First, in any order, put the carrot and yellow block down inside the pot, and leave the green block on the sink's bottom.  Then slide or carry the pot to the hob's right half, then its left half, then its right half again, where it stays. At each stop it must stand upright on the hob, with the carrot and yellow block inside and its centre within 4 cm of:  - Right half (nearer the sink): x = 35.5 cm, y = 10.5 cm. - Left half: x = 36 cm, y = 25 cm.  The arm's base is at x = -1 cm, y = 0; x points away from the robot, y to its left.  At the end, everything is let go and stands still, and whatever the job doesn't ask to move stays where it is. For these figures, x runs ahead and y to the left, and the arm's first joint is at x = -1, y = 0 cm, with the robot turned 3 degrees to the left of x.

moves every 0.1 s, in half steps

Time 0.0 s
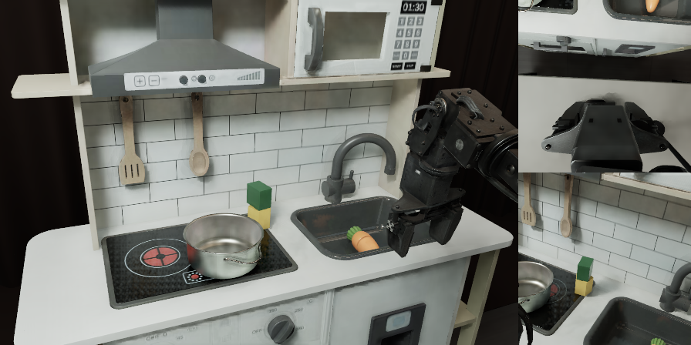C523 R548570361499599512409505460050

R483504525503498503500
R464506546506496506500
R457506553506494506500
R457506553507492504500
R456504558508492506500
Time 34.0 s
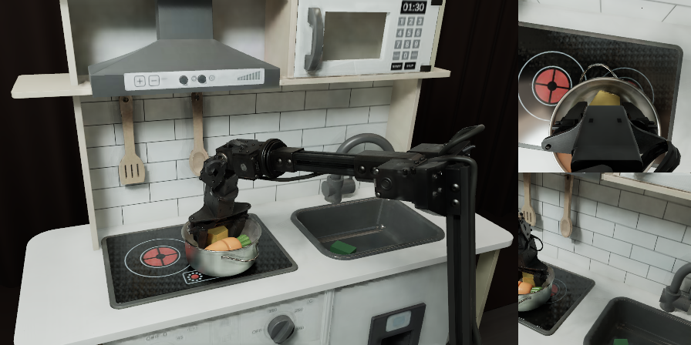C523 R487593402485595527412500452043

R511428506493506501500
R520446503490506501500
R533466502489506500500
R538476502490506501500
R541488502492506500500
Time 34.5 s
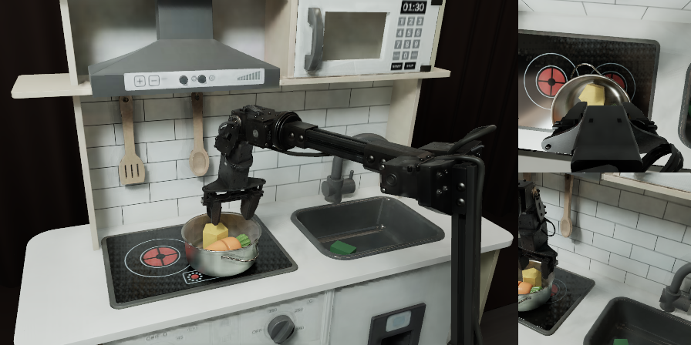C523 R493584403486597518410495457043

R538494502492506500500
R531496500493506501500
R525500497494504500500
R523498497496502499500
R518500496496502499500
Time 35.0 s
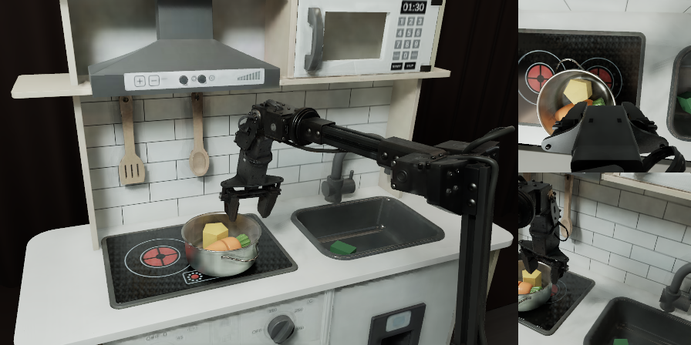C523 R499584403486598514409493460043

R518498496496502499500
R518498496494502500500
R520498497
R513498496
R506496497
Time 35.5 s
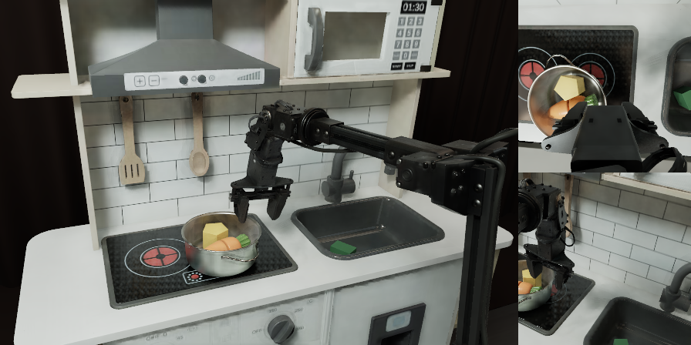C523 R502585403486598511408491462043

R501496496
R501496496
R501496496
R500496497
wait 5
R496510504499500499478
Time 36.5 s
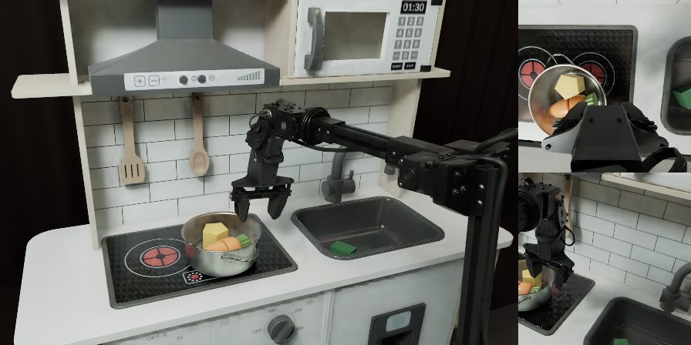C523 R503584403486598511408491462038

R491520506499500499478
R491518506499500499488
R496518504
R496522504
R496520504
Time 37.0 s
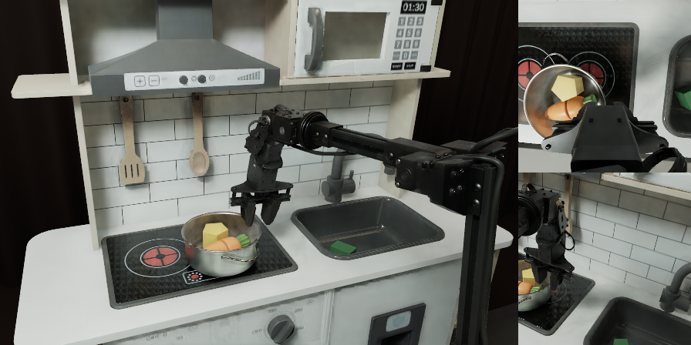C523 R502587403487599510408492462022

R496520501
R496520501
R497520503
R496516504
R494510503
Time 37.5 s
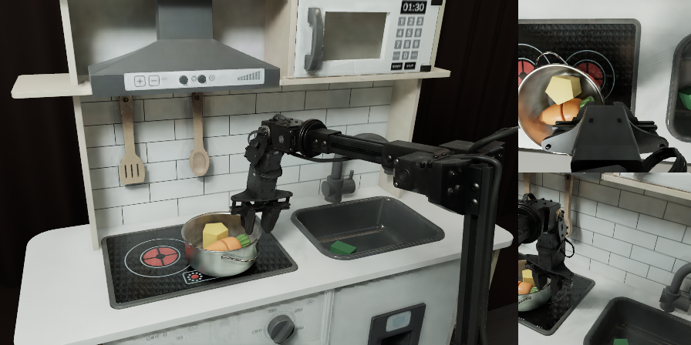C523 R502590403487599510408492462022

R494504503
R496504504
R496504501
R496504504
R497502503
hold
